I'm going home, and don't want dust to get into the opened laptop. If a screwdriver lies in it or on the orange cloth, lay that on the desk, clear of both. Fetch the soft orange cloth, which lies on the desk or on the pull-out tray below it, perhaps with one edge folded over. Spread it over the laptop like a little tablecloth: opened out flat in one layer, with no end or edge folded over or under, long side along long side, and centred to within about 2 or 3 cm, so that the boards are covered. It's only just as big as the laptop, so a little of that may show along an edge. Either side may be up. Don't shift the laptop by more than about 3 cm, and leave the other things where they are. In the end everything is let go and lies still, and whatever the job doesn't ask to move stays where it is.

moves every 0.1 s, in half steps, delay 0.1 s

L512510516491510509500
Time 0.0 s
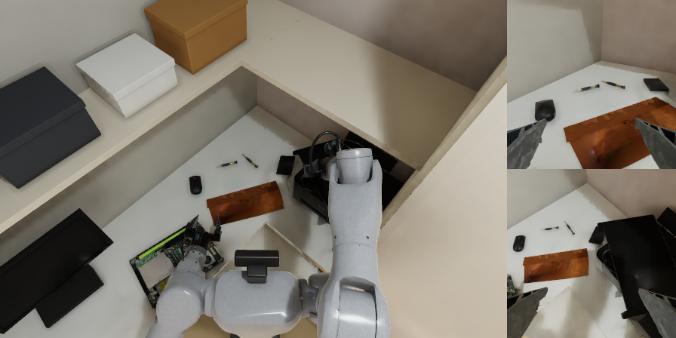C556 R555705383490582557599502514082e547657270 L458798386514525596599499486083e426772251

L524522532482520516500
L528516542481526520491
L528518544481526520491
L528516544481526520490
L530518545481526520494
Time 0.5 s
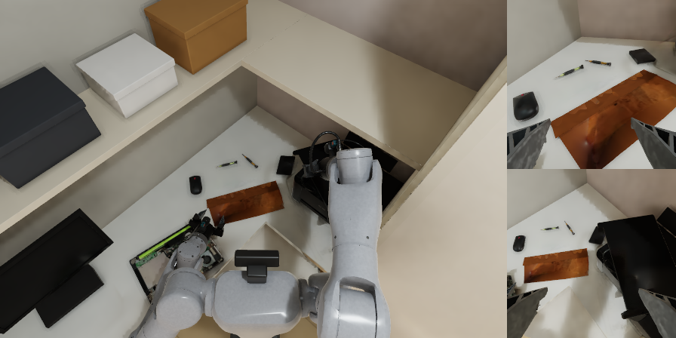C556 R555705383490582557599502514082e547657270 L464805393526544586594509467074e418777266

L528516546481526522492
L528518544479526521495
L528514546481526520492
L528516546481526520494
L524518546481524522492
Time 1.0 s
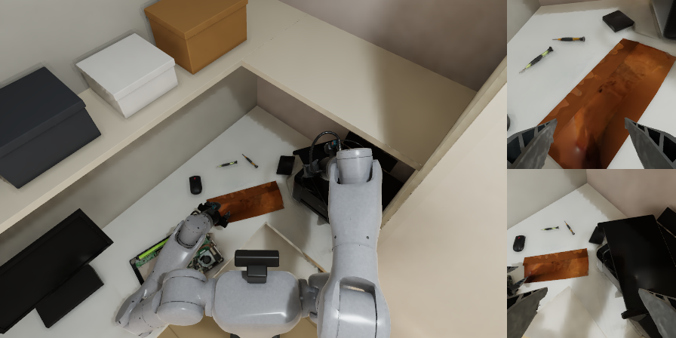C556 R555705383490582557599502514082e547657270 L472811403535566567581515443062e411778293

L524518548481524522495e485460623
L525518548481526520492e490450624
L520518547481526522494
L520518547480524523492
L524516548481524522495
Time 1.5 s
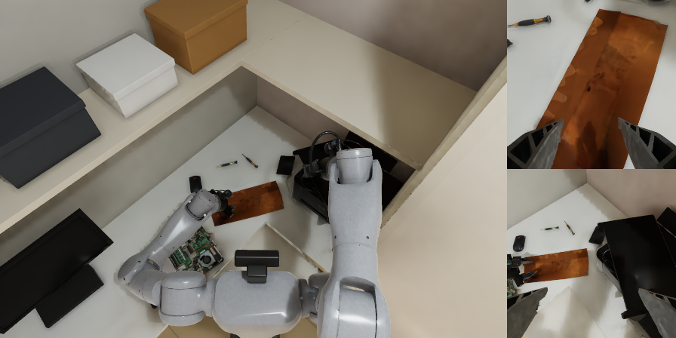C556 R555705383490582557599502514082e547657270 L479818412535583544563514423050e410769323

L524516548481524522493
L524518548479524521495
L524516544481522520492
L518512541485518518494
L516510531488516514500
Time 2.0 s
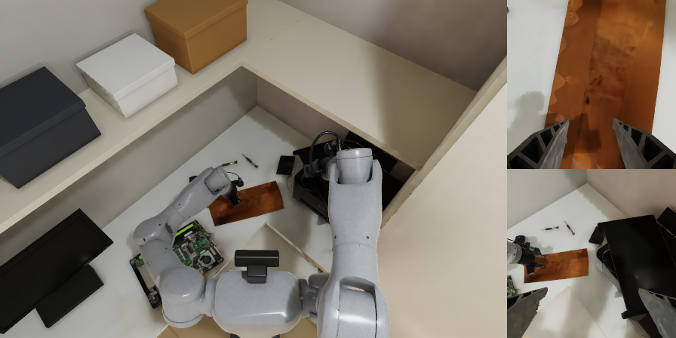C556 R555705383490582557599502514082e547657270 L485824422526594520543507410040e421755347

L507504519495508507500
L506504515495506505495
L506508513493508507495e537474527
L508506515493508507500e540472528
L506504515495506507500
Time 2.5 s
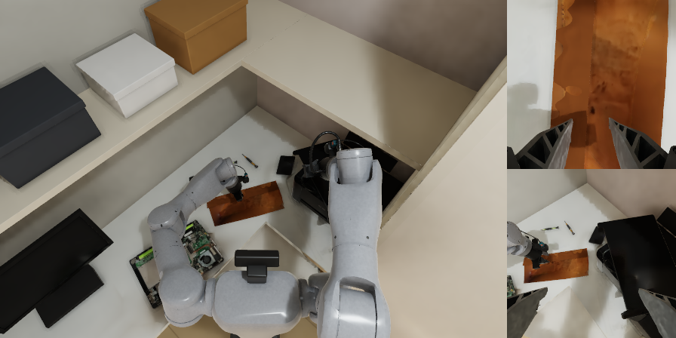C556 R555705383490582557599502514082e547657270 L488826426521597511534503406034e432749356

L506506513495506507500
L508506511495508507500
L505504511495506505500
L503500508
L499500504
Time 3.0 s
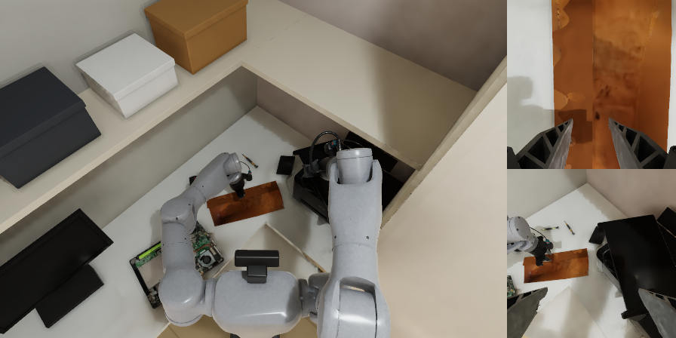C556 R555705383490582557599502514082e547657270 L489827428517598505529500404034e441745360

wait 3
L498506500
L498512500
L500514500
L500514500
L500514500
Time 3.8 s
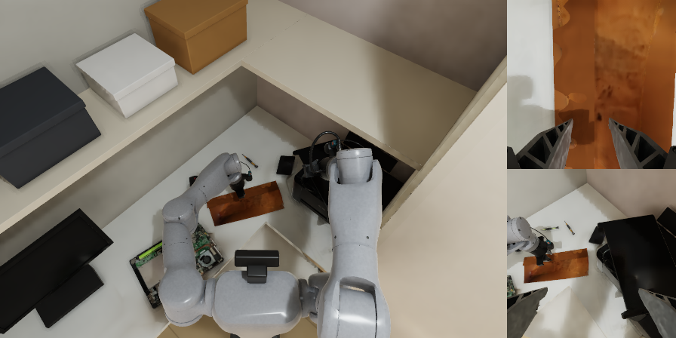C556 R555705383490582557599502514082e547657270 L489829429517598505529500404034e442746360

L498514498
L500514498
L500516500
L500512500
L500512498
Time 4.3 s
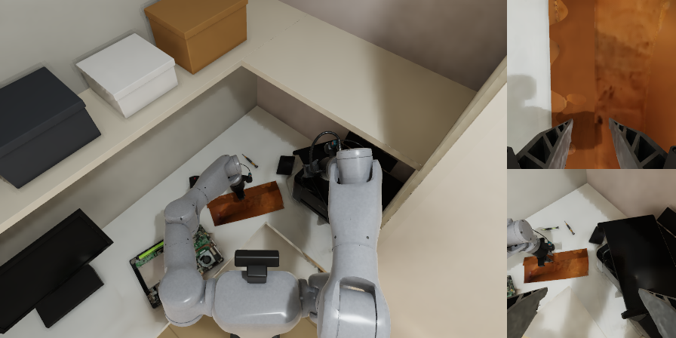C556 R555705383490582557599502514082e547657270 L489832428517598505529500404034e443747360

L500514500
L500514498
L500514500
L500516500
L500512500
